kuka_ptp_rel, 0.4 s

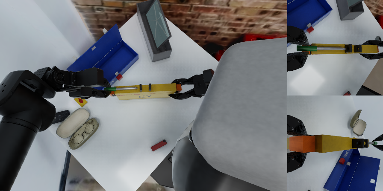R joints 57 -44 6 -140 -9 13 10, 215 -106 80, 57 60 -55, 73 -69 1, 30. L joints 79 135 62 -99 30 -4 -61, 389 81 180, -28 -40 -87, -72 69 -8, 14. Camera 183 100 854, 13 -14 -98, -72 -69 0

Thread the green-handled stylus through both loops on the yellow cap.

R: GRIP(21.5)
L: PTP_REL {A1 -0.17, A2 0.08, A3 -0.01, A4 -1.80, A5 0.30, A6 1.86, A7 1.09}
L: GRIP(0.0)
